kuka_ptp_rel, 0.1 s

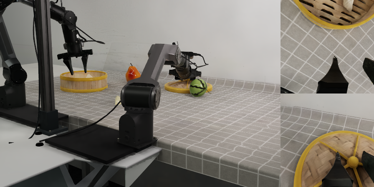R joints 21 155 -135 2 12 -1, 670 -48 50, 82 31 -48, 35 -94 -1, 41. L joints -15 77 -51 2 55 -55, 259 233 109, 19 -3 -98, 61 -78 14, 49. Camera -721 -872 336, 76 61 -22, 62 -78 0

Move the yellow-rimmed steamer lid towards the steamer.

R: PTP_REL {A1 0.00, A2 0.01, A3 -0.06, A4 0.03, A5 0.08, A6 -0.03}
R: GRIP(40.5)
L: GRIP(49.3)
